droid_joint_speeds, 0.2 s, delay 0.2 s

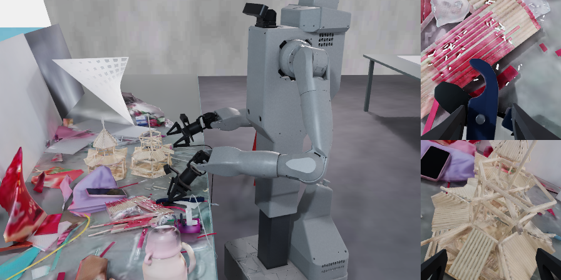R joints 30 -14 2 125 5 -26 -2, 455 -250 156, 94 -1 -34, 10 -95 29, 89. L joints 12 34 -43 -101 61 37 -38, 568 111 38, 65 -14 -75, -21 -98 1, 45. Camera 981 1692 881, -33 -88 -34, -94 35 0

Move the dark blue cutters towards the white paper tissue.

[0.04, -0.08, -0.01, 0.03, -0.10, 0.05, 0.23, 0.18, 0.01, 0.00, -0.02, 0.05, -0.02, -0.03, 0.03, 0.49]
